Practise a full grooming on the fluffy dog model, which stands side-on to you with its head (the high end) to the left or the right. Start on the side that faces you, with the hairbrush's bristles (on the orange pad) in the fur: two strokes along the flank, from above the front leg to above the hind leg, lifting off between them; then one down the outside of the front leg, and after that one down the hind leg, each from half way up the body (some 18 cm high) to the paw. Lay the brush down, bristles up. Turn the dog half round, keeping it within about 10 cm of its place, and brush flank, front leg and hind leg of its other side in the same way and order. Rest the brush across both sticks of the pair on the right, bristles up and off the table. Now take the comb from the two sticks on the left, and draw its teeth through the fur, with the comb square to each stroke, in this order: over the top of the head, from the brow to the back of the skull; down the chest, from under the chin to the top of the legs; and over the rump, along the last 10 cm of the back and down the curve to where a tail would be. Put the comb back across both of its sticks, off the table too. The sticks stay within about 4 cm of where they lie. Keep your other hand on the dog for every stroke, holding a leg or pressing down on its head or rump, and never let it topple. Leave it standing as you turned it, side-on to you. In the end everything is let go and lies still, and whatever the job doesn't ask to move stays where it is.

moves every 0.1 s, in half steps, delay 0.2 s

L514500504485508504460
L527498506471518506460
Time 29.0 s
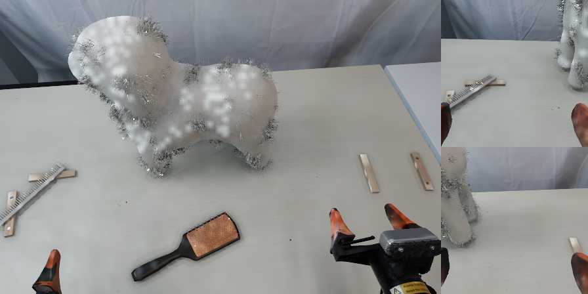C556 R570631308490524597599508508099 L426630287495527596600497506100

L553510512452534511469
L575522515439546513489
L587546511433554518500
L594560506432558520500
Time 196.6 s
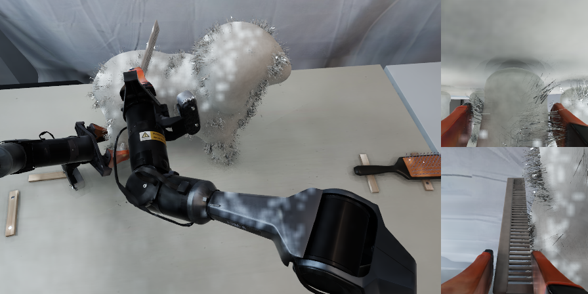C556 R466602359478498598506600503026 L446664364572551548443502582062

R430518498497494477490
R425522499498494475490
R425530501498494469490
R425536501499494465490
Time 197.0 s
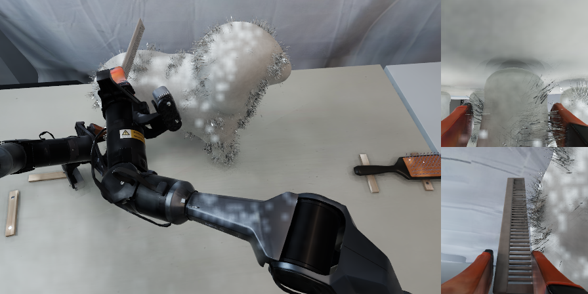C556 R458602359478500597516599504026 L446664364572551548443502582062

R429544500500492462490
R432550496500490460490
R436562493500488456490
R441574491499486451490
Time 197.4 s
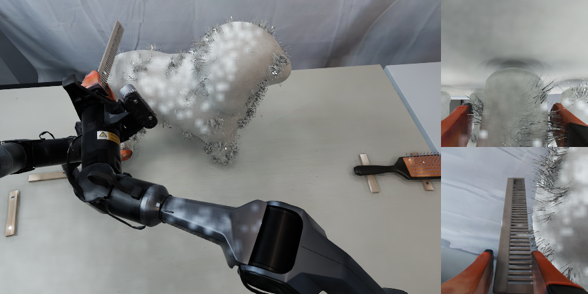C556 R448605360477502597532594506026 L446664364572551548443502582062

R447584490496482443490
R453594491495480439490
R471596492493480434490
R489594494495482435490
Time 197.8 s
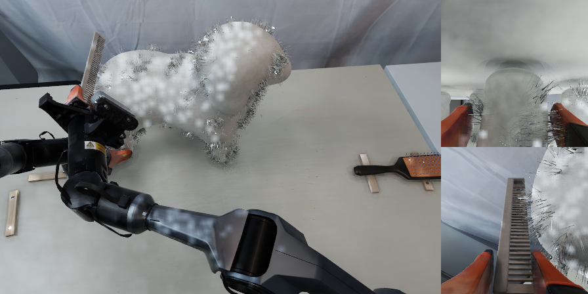C556 R439613357471508595556582510026 L446664364572551548443502582062

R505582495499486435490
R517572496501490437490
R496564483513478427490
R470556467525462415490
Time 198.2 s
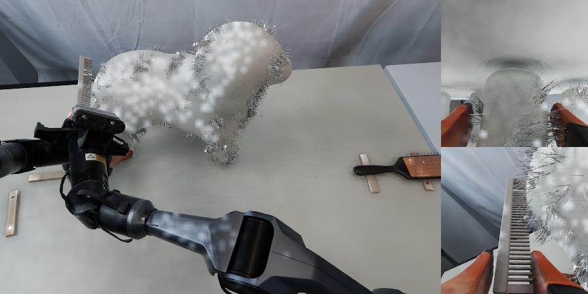C556 R436625355465519592579558519026 L446664364572551548444502583062

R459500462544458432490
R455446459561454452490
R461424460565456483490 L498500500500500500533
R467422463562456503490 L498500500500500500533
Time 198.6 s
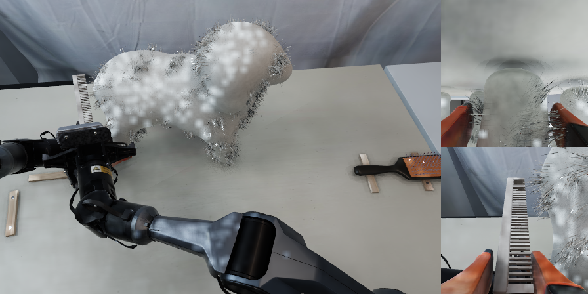C556 R435632352459521589591517538026 L446664364572551548444502583062

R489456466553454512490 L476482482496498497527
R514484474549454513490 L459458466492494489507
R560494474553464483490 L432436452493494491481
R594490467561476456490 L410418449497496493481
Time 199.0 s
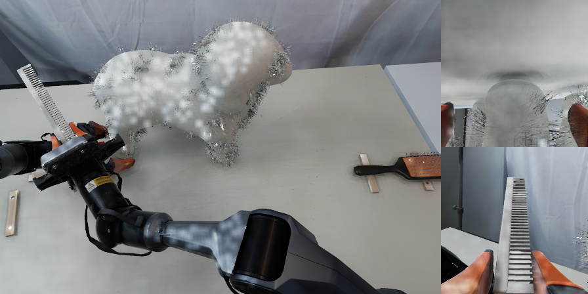C556 R430624344437494577577497563026 L445665362570554547446498584094

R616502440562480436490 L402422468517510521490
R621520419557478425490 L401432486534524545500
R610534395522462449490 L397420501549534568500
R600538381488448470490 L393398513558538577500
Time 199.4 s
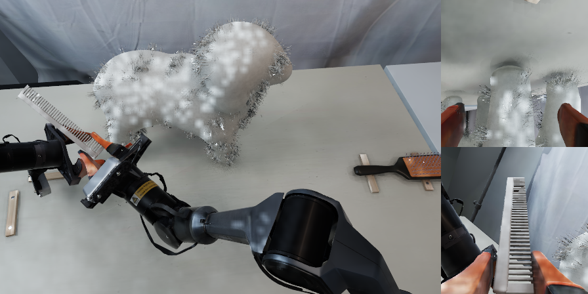C556 R445625336422491562559460570026 L430657356567558547449490585076

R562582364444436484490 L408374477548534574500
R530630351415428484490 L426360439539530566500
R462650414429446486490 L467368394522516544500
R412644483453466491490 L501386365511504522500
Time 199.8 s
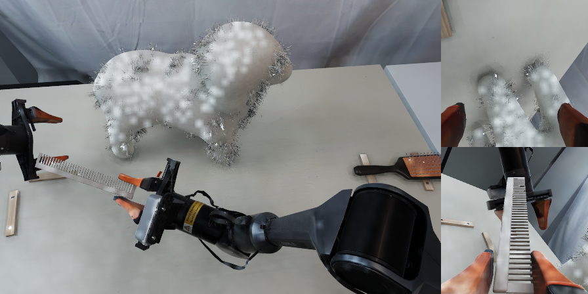C556 R460633315407510534527457586026 L416642354551569551483450585076

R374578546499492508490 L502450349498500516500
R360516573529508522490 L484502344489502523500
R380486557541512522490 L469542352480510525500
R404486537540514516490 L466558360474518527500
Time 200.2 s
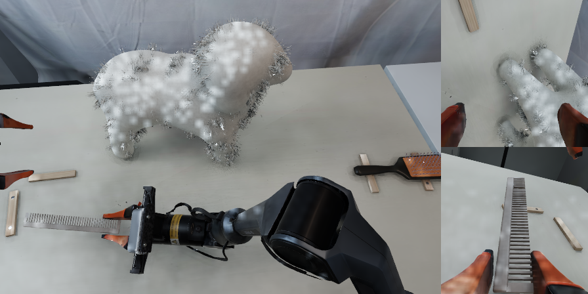C556 R446654310402519512507475597026 L413628333540575553500442581076

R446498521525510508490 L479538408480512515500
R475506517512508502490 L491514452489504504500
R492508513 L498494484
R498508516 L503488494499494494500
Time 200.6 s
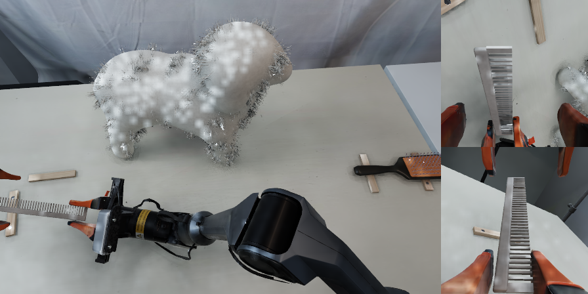C556 R431651314402506517513457589026 L408636314532586540517453587076

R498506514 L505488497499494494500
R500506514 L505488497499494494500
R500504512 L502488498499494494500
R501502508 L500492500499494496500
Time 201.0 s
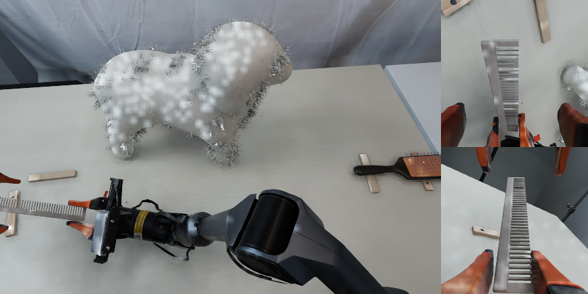C556 R431652314402506518514456589026 L408637313532586540518453587076

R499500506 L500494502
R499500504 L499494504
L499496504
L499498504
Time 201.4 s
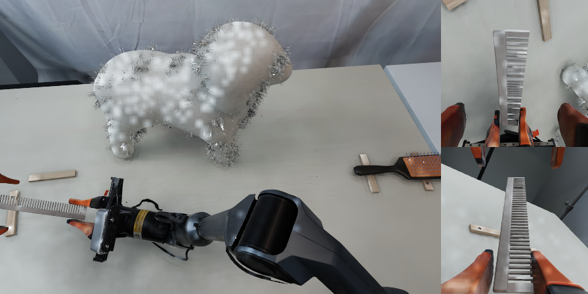C556 R431652315402506519515457589026 L409636312533586539515454588076

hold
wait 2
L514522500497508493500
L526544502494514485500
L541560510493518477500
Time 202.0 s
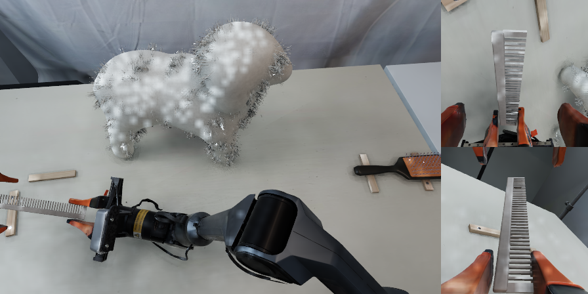C556 R430652315402507519515457589026 L408635313533586540515454587076

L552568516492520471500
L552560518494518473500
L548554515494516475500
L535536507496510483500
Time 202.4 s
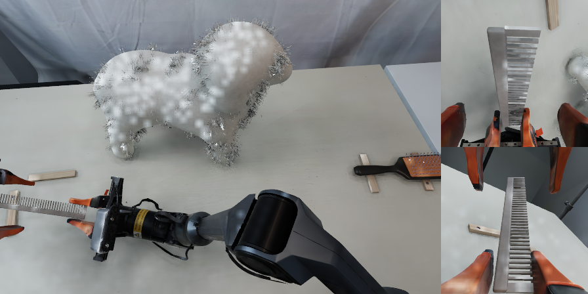C556 R431652315402507520515457589026 L413643315545582535516454588076

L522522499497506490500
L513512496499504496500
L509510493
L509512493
